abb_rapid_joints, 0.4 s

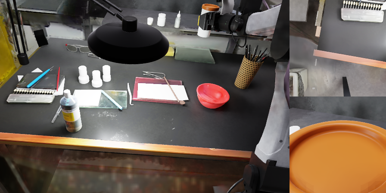R joints -16 119 92 11 -33 -7, 601 -385 240, 93 30 -21, 31 -95 -3, 56. L joints 13 78 97 -84 6 13, 276 359 303, 45 0 -89, -1 -100 -1, 94. Camera -145 3 484, 75 -17 -63, -16 -98 8
T_ROB_R: MoveAbsJ [-15.7,118.9,92.4,11.3,-32.6,-7.1], vmax, fine, tool0;
T_ROB_R: g_MoveTo 56.1;
T_ROB_L: MoveAbsJ [13.2,77.6,97.5,-83.8,6.0,12.6], vmax, fine, tool0;
T_ROB_L: g_MoveTo 94.0;

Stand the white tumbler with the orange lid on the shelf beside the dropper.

T_ROB_R: MoveAbsJ [-10.5,133.8,122.3,1.0,-24.2,-2.8], vmax, fine, tool0;
T_ROB_R: g_MoveTo 45.9;
